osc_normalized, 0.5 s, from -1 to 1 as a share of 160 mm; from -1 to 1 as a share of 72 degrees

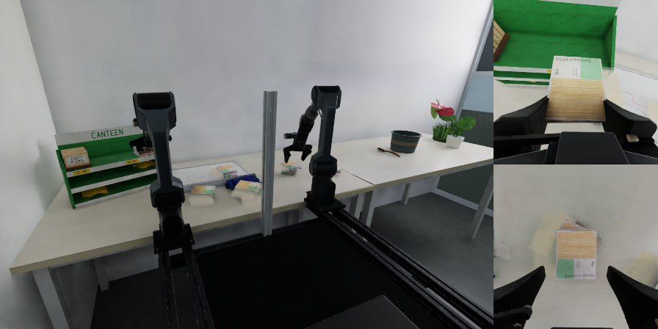R 320 -380 86, 30 0 -95, 1 -100 0, 99. L 346 338 205, 65 22 -73, 32 -95 -1, 70. Camera -714 328 519, 86 -36 -36, -38 -93 1

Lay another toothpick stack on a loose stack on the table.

[0.014, -0.017, -0.207, -0.005, -0.001, -0.009, -0.82, 0.599, 0.225, -0.090, 0.010, -0.022, -0.007, -0.18]
